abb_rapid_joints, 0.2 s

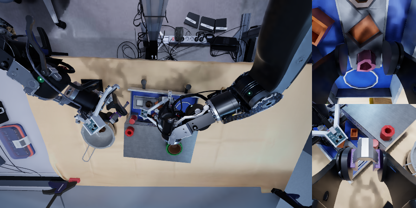R joints 16 56 -38 122 53 -9 -34, 314 -122 186, 66 53 -54, 63 -78 1, 33. L joints -55 -16 78 77 -51 -38 76, 330 27 48, -1 -13 -99, -99 12 -1, 50. Camera 148 1 553, 32 -2 -95, 0 100 -2
T_ROB_R: MoveAbsJ [15.7,55.7,-37.8,122.3,52.5,-8.7,-34.3], vmax, fine, tool0;
T_ROB_R: g_MoveTo 33.2;
T_ROB_L: MoveAbsJ [-54.7,-16.5,78.4,76.9,-51.2,-38.4,76.1], vmax, fine, tool0;
T_ROB_L: g_MoveTo 49.6;

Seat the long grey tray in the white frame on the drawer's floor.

T_ROB_R: g_MoveTo 31.4;
T_ROB_L: MoveAbsJ [-54.5,-16.4,78.4,76.9,-51.1,-38.2,76.5], vmax, fine, tool0;
T_ROB_L: g_MoveTo 64.6;
